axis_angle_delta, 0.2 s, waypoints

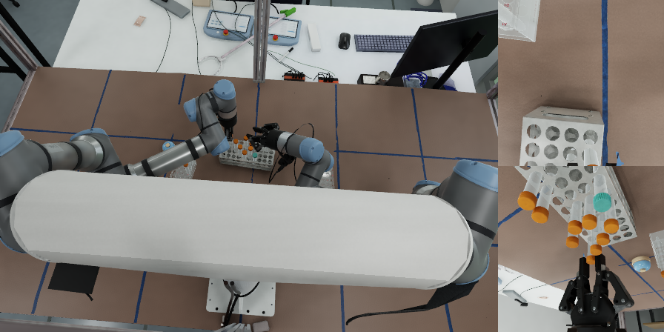R 504 1 272, 49 68 -54, -82 58 0, 36. L 570 103 129, -3 -2 -100, 100 -2 -3, 29. Camera -151 -27 1394, 42 3 -91, 7 -100 0

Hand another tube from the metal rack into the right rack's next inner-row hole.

left gripper: 0.0
